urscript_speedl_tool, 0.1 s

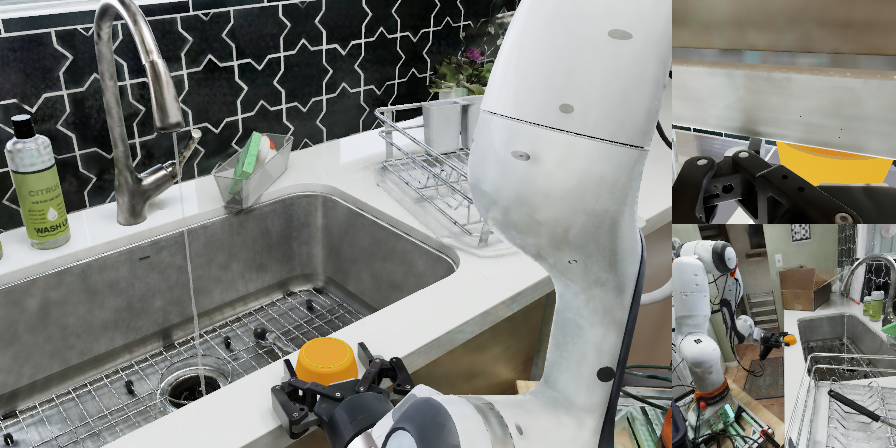R -14 486 590, -33 5 94, -94 0 -33, 88. Camera 733, 0 46 89, 100 0 0

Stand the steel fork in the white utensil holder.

speedl(in_tool([-0.115, -0.006, -0.047, -0.01, 0.09, -0.01]), a=5)
rq_move(0)
